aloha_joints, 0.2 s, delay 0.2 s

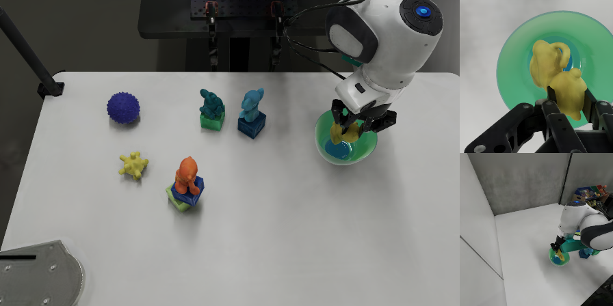R joints -2 40 23 -117 -30 151 60, 535 222 116, -1 0 -100, 28 96 0, 31. Camera 956 -73 836, -46 1 -89, 2 100 0
[-0.034, 0.704, 0.393, -2.040, -0.524, 2.627, 1.044, 0.36]

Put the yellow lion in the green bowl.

[0.031, 0.832, 0.329, -1.944, -0.556, 2.671, 1.078, 0.00]
